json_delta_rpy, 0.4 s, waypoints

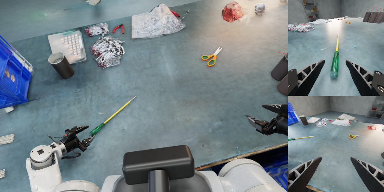R 254 -401 283, 75 32 -59, 39 -92 0, 82. L 364 320 47, 58 -65 -49, -74 -67 0, 60. Camera 1 4 914, 53 1 -85, -10 -99 -8

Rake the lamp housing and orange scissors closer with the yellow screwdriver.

{"left": {"position": {"x": 0.8, "y": 2.1, "z": -9.8}, "rotation": {"roll": -0.5, "pitch": 0.0, "yaw": -2.5}, "grip": 0.70}}
